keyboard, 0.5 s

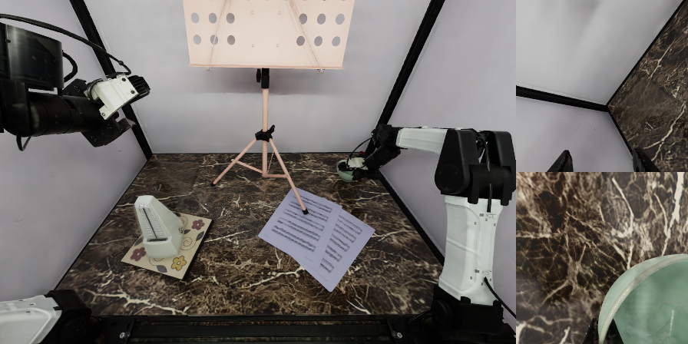R 396 528 585, -26 93 28, 1 -29 96, 7. L -303 174 404, 0 40 91, 52 78 -34, 44. Camera 580, -1 65 76, 100 1 0

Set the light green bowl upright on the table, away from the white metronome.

R> z33
